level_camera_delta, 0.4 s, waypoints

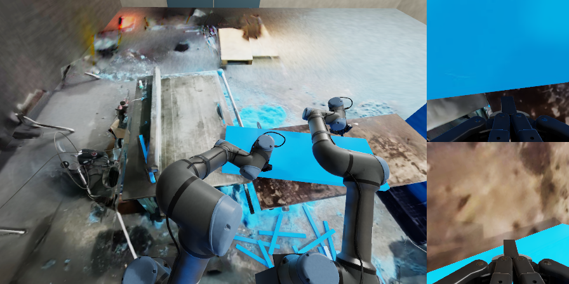R 880 958 829, 54 83 -9, 82 -55 -13, 0. L 260 916 523, 12 99 12, 97 -9 -21, 1. Camera 997, 1 78 62, 100 -1 0

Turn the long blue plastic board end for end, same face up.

L508506498499495499499
